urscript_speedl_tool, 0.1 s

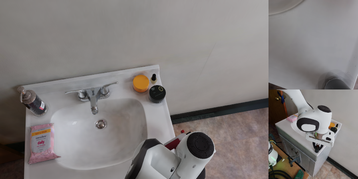R 162 895 131, 1 100 0, 87 -1 49, 34. Camera 949, 0 89 45, 100 0 0

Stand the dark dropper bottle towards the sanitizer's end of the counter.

speedl(in_tool([-0.002, -0.002, -0.071, 0.00, 0.00, 0.00]), a=5)
rq_move(255)
